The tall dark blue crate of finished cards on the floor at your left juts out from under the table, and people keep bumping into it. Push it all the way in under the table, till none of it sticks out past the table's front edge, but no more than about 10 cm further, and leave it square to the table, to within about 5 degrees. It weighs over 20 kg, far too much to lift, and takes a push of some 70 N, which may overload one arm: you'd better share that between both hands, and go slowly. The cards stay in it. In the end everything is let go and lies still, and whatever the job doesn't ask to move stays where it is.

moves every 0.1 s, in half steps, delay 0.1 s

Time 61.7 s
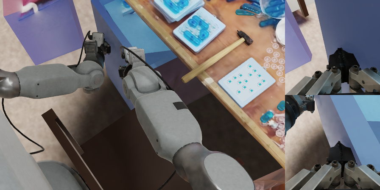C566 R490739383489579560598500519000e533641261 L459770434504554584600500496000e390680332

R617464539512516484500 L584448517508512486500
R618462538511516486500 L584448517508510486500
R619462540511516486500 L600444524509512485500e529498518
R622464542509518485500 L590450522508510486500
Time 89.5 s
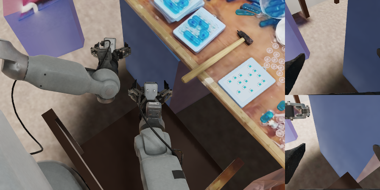C566 R507745373502548588600499498099e523666228 L471761423500553585600500500100e396672351

R489500491 L486498496e480504487
R491500495 L490498496e485506486
R495500497 L496502495
R497500498 L502500497
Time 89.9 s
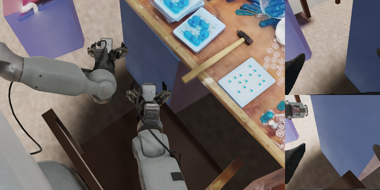C566 R505745372502548588600499498099e523666227 L468761423500553585600500500100e392673349

R497502498
R497502498
hold
hold
hold
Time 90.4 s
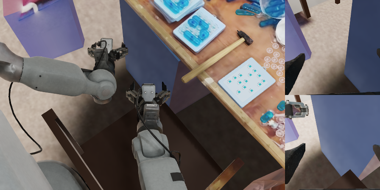C566 R505745372502548588600500498099e523666227 L468761422500553585600500500100e392673349

hold
hold
hold
hold
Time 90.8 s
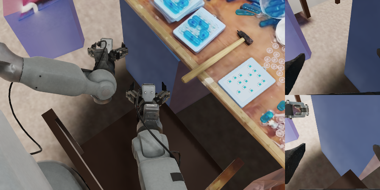C566 R505745372502548588600500498099e523666227 L468761422500553585600500500100e392673349

hold
hold
hold
hold
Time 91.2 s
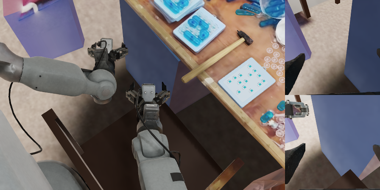C566 R505745372502548588600500498099e523666227 L468761422500553585600500500100e392673349

hold
hold
hold
hold
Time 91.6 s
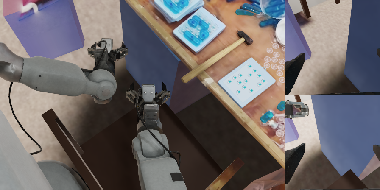C566 R505745372502548588600500498099e523666227 L468761422500553585600500500100e392673349

done
